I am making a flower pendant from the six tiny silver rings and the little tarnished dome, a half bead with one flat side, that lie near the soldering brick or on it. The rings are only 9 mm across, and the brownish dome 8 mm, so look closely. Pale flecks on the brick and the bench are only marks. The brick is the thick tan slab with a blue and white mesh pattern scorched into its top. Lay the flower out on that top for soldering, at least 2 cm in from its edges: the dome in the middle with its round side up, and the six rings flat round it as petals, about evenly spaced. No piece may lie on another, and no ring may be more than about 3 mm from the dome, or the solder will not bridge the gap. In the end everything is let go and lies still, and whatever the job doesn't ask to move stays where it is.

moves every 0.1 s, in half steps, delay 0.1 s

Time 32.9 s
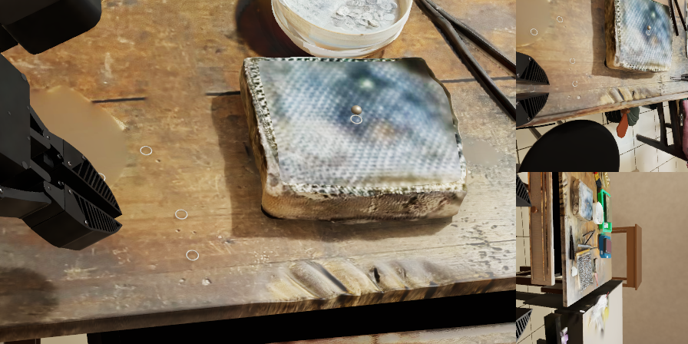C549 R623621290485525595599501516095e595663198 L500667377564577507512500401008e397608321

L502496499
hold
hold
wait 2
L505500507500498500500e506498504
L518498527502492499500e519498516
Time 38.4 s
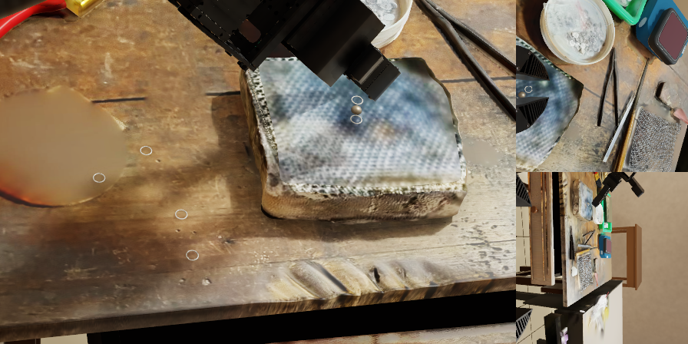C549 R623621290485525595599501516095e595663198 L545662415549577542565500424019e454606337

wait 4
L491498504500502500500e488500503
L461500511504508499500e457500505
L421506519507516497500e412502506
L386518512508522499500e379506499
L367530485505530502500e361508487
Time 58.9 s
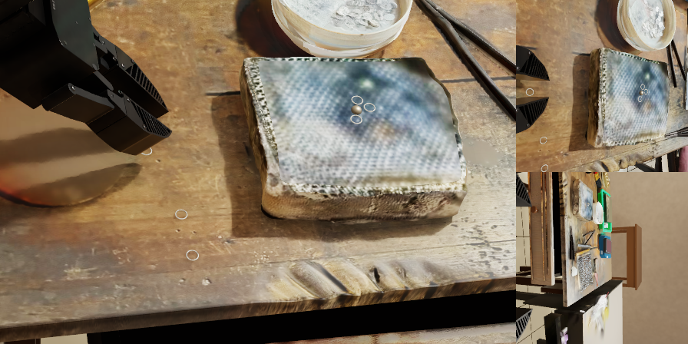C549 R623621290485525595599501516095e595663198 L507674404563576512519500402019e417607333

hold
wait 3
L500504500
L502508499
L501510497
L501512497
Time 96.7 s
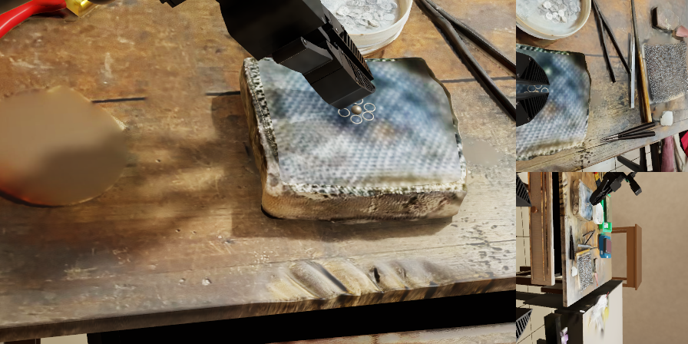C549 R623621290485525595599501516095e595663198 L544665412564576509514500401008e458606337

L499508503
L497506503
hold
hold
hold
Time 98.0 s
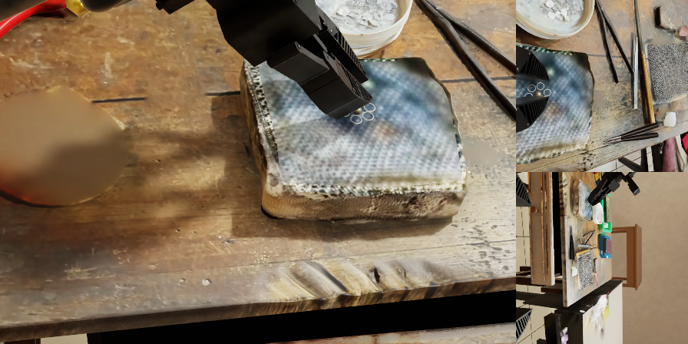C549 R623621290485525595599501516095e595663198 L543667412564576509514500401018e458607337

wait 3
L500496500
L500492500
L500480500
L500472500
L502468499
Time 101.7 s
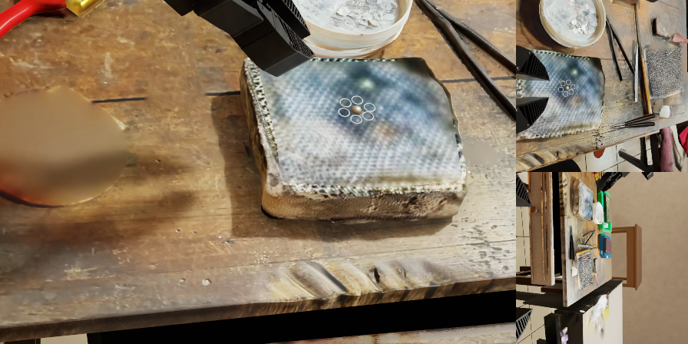C549 R623621290485525595599501516095e595663198 L530654409564576509514500401019e440597337

hold
hold
hold
hold
hold
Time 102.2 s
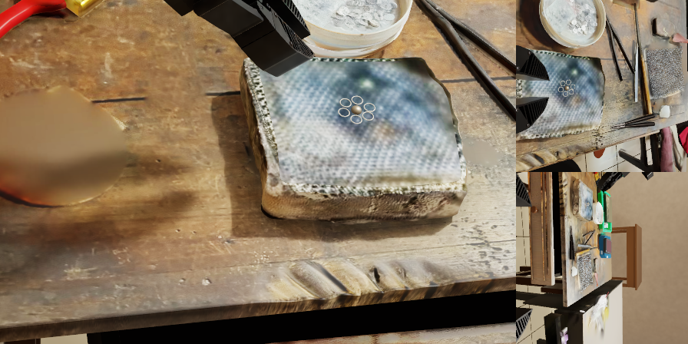C549 R623621290485525595599501516095e595663198 L530654409564576509514500401019e440597337

done
